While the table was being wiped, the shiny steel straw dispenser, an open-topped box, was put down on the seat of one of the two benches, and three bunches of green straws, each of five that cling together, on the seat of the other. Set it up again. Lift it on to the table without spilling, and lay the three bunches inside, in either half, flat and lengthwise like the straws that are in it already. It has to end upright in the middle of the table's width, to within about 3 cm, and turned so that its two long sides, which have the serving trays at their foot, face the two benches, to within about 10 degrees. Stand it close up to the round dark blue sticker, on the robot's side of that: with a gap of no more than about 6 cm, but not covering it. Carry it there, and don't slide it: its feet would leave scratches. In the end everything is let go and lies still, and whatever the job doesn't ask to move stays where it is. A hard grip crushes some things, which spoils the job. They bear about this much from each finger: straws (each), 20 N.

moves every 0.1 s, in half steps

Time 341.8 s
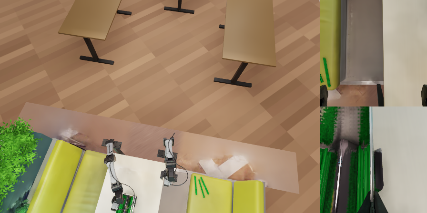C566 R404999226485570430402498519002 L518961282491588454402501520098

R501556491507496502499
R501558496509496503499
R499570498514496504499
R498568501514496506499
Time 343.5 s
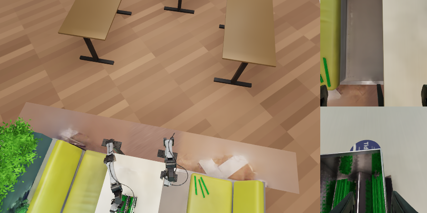C566 R406989218490556417402510518039 L518961282491588454402501520098

R486586550541496517500
R486602550543496518500
R486610550546496519500
R486610550546496519500
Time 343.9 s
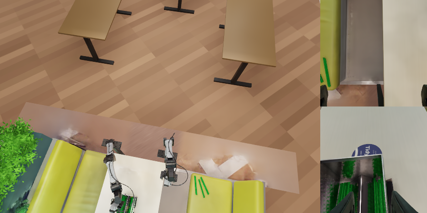C566 R406987218491554417402511518039 L518961282491588454402501520098

R486610550546496519500
R486604548543496518500
R486592544541498517500
R489574539533498513500
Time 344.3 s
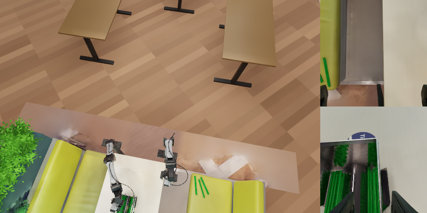C566 R405993221489561422402505518039 L518961282491588454402501520098

R492558530526498511500
R494548523521500508500
R495542518518500505500
R498532513514500504500
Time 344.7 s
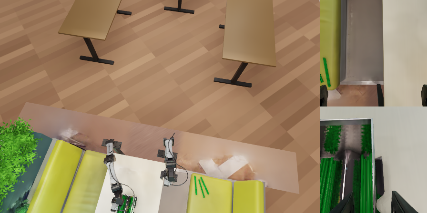C566 R404999224487568428402500518039 L518961282491588454402501520098

R498512507507500502500
R501492502
R501484497
R501486497
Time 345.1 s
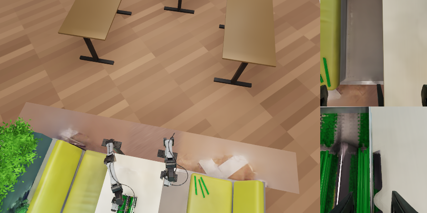C566 R404999224486570430402498518039 L518961282491588454402501520098

R501490497
R501490497
R501490497
R499490498
R499490498
R501492497
R501492497
R500468500492500496500 L516518499498498501494
R499444503488500495500 L532538501498498501494
R495406512481500493500 L561570500494496502485
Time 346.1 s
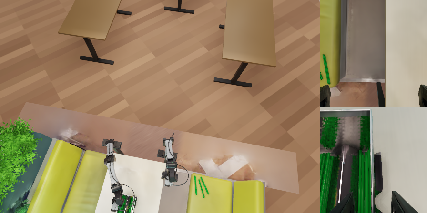C566 R404999224487569428402499518039 L522966283492590456402500517090

R492368521477500493500 L578582495486496502488
R468358554481500491505 L591594489479498500480
R447366579487500493505 L596598479475500499486
R420410613503500495508 L601602473472504498482
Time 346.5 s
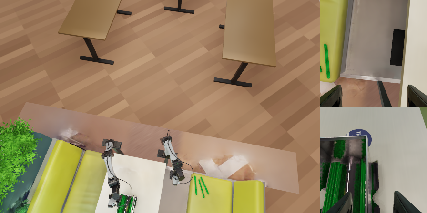C566 R400980232489563423402505517044 L537987286494590456400497508065

R402440624512502498506 L603602468472504496489
R395470635519500500508 L603602468471506494485
R399486642526498502506 L605606467473508494491
R403494647528496502508 L608610471477508494490
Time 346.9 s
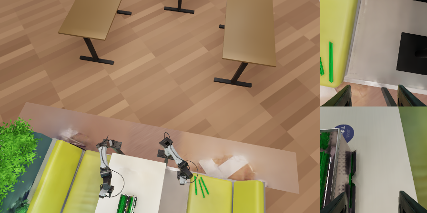C566 R383971252488567427402505520055 L554999286495588452400496503047

R406494649530494501506 L611610474479506492494
R407496652530494501508 L612610478481506491494
R407498654532492503506 L612612482482506491500
R418506647534492502507 L613614486486504490500
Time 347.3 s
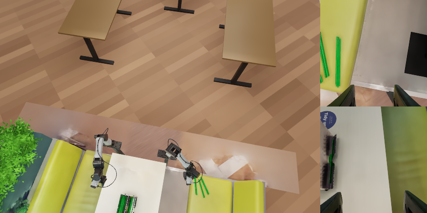C566 R365965273487573433403503522065 L571999287495587451400494500041

R429512637534490502505 L612618490488504489500
R452522609532490501500 L613616492490504488500
R469528589529490499500 L620612490490504486500
R491530559522490497500 L619598486489502485500
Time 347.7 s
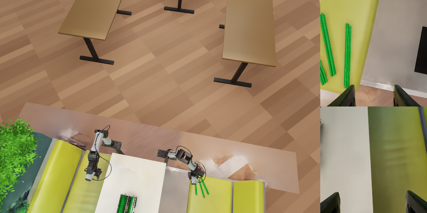C566 R355962287486578439402500522068 L586999290496588453400494498041

R502530539518492499500 L610590489490502486500
R506526527514494498500 L583566491491504490500
R507524521512496498500 L562550491492504494500
R506522519510496497500 L535522491492504496500
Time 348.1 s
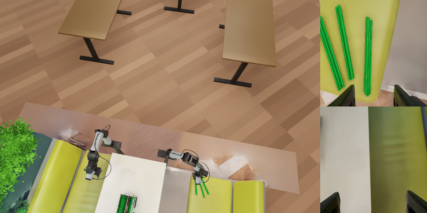C566 R355963289488580442402499520068 L599999290500588452400499497041

R503520518508496498500 L515508489493504498500
R503516516508498498500 L504500492494504500500
R501506510 L500500494494502502500
R499502504 L500500494494502502500
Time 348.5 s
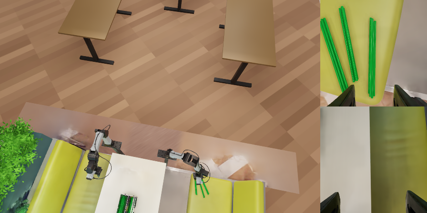C566 R356966291489583445402499518068 L600999289501588452400500498041

L498500494494502502500
L498500494494502502500
hold
hold
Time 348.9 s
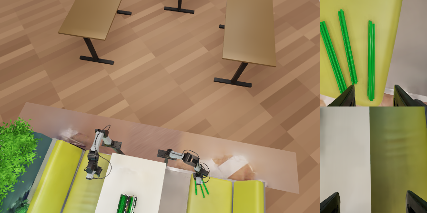C566 R356966291489583445402500519068 L600999289500586450400499499041

hold
hold
hold
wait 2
L503520495494500500500
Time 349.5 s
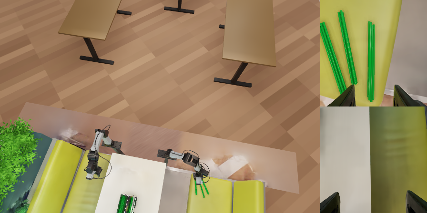C566 R356966291489583445402500519068 L600999288500586449400499499041

L505540488487500500500
L506572477479500500492
L507590469471502501492
L514596458463502497491
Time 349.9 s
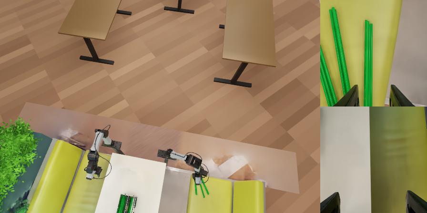C566 R356966291489583445402500519068 L599999286497581442400497500032

L519592452458500494495
L523582451460500492494
L524572451462500491500
L522556457470498492500
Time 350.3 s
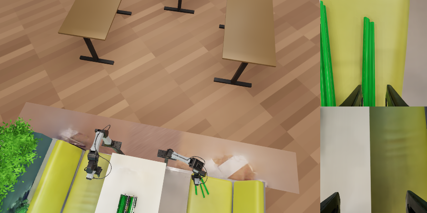C566 R356966291489583445402500519068 L601999281498571429400498501026

L517542466477498494500
L511530474486498496500
L506524479491500499500
L500514485494500500494
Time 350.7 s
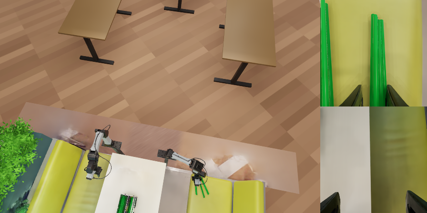C566 R356966291489583445402500519068 L603999278500566425400501500024

L495506491496500501494
L492502494
L490502495
L490502495
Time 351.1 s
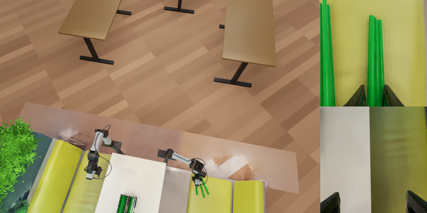C566 R356966291489583445402500519068 L604999278501565424400501500020

L490502495
L491502499501500504491
L491502499501500504491
L494502500501500502495
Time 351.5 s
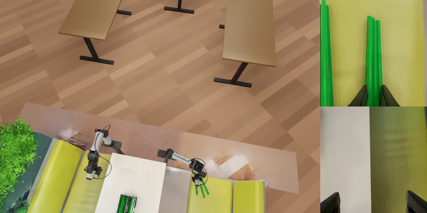C566 R356966291489583445402500519068 L603999277500565424400500500015

L494502502
L494502502
L494502502
L496502501501500502507
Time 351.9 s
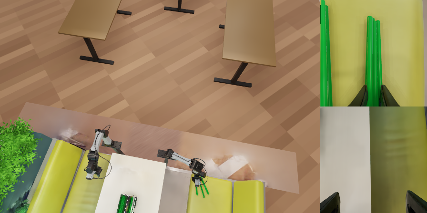C566 R356966291489583445402500519068 L603999277501565424400500500014

L497502503
L497502503
L497502503
L496502501
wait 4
L506492498499500498509
L515482493499500496500
L522472491498500494500
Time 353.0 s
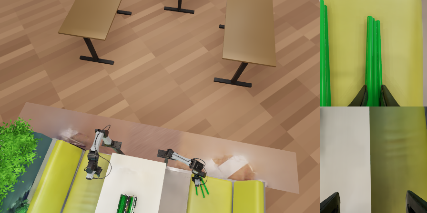C566 R356966291489583445402500519068 L603999277500565424400500500014

L529462487497500490500
L522436491498500492500
L517410493498500494500
L503372491498500494500
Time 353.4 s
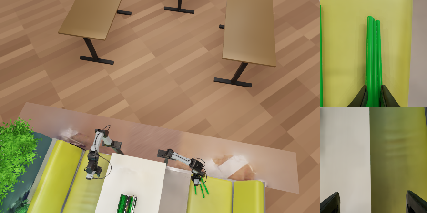C566 R356966291489583445402500519068 L600999279497566425400496500014

L500344485498500492500
L480328475497502490500
L465324467499504490500
L453326464499504490500
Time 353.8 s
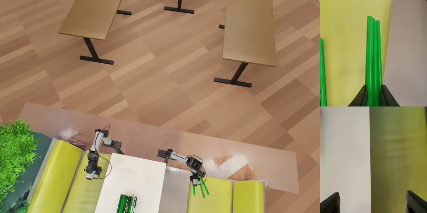C566 R356966291489583445402500519068 L591999276494566425400495503015

L450330465501502489500
L451332469501498489500
L449334472501498491500
L446338473504496492500
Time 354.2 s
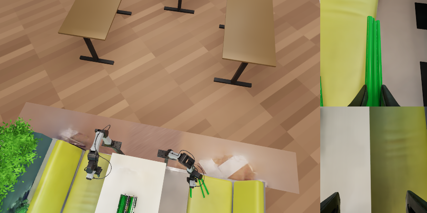C566 R356966291489583445402500519068 L579999271492565424400498508015

L440340477505496494500
L433344481505496496500
L428350485508496498500
L418360486508494500500
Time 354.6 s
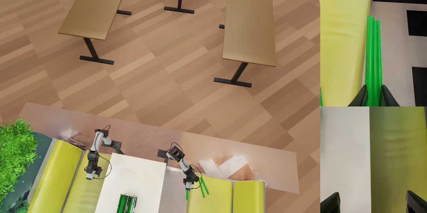C566 R356966291489583445402500519068 L566999266490565425401499512015

L411368484509494501500
L404372475506494500500
L401372470504492501500
L387386468503490501500
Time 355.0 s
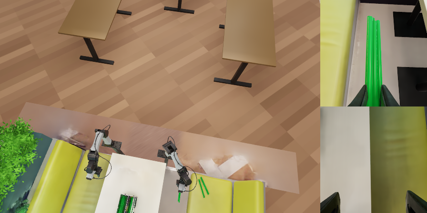C566 R356966291489583445402500519068 L545999261484567428402496518015

L382396465501488502500
L379410462499486503500
L380416458496484501500
L381418453492482502500
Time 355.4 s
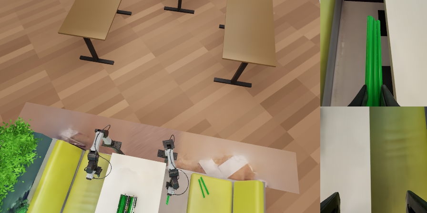C566 R356966291489583445402500519068 L518999256477570433403491523015

L380416449488482502500
L380416443487480504500
L379422439487480506500
L378424437487480506500
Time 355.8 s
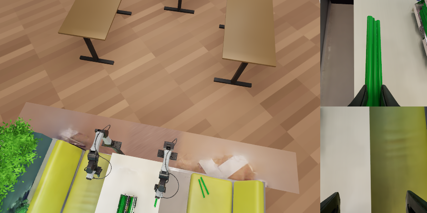C566 R356966291489583445402500519068 L492992251473570434404487526015

L377422435485480507500
L378426437485480505500
L381430439484482503500
L387442441485482498500
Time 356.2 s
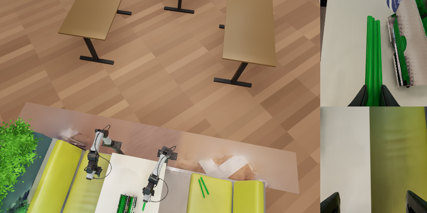C566 R356966291489583445402500519068 L466987244471570435405486527015

L392448443484484496500
L399458445483484493500
L402464449482486489500
L409468449483486486500
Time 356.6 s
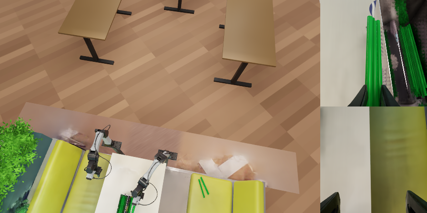C566 R356966291489583445402500519068 L444987238473570434404490528015

L412470452483486484500
L416472453483486484500
L419476456484488482500
L440476462485488484500
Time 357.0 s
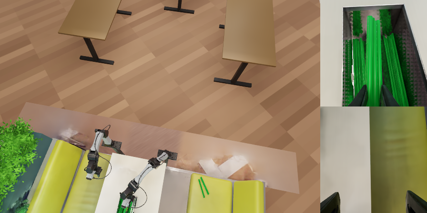C566 R356966291489583445402500519068 L425988232477569432404497529015

L461478470487488485500
L497476482490486488500
L515470487489486493500
L531470491489486493500
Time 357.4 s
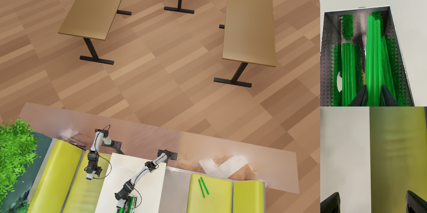C566 R356966291489583445402500519068 L418990231480570432404501529015

L527466487488488495500
L522462485487490498500
L520458483485490500500
L516458485486492502500
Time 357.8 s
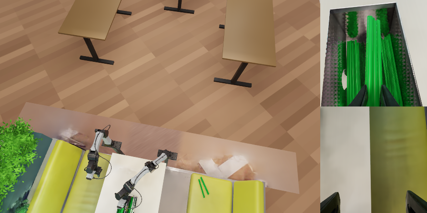C566 R356966291489583445402500519068 L420991231484571431404504527015

L513460488489494504500
L509464489491496505500
L506466494493498504500
L501472497493498504500
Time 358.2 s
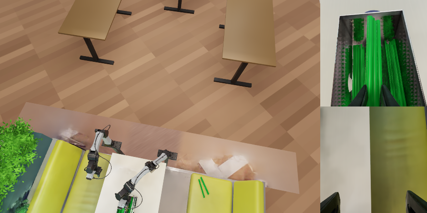C566 R356966291489583445402500519068 L422988229486568428403505524015

L497478499495500504500
L496488501
L494502502
L494510502
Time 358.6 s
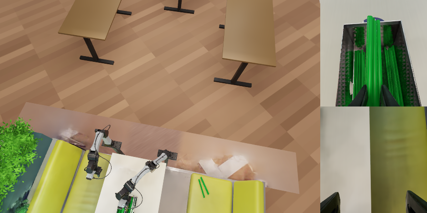C566 R356966291489583445402500519068 L422985229485566426403504524015

L497512503
L497512503
L497512503
L497512503
L497512503
L498510501
L498510501
L498508501
L498508501
L498508501
L490516488503500510500
L483526478504498520500
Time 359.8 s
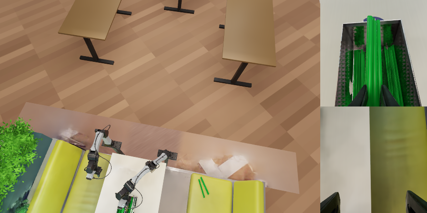C566 R356966291489583445402500519068 L421985229484566427403503524015

L472542465507498529500
L467560454511496534500
L475584460517496526500
L481600472522500516500
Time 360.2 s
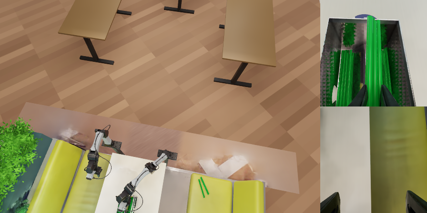C566 R356966291489583445402500519068 L418993224477568430403490522015

L486596490520502511500
L488586495517504507500
L491580497512502505500
L492566494508502506500
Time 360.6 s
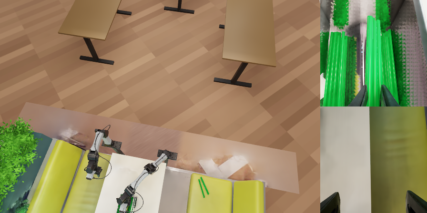C566 R356966291489583445402500519068 L418999225476574437403487522015

L495558491504500505500
L497552490502500506500
L498534488498498507500
L496514487496498508500
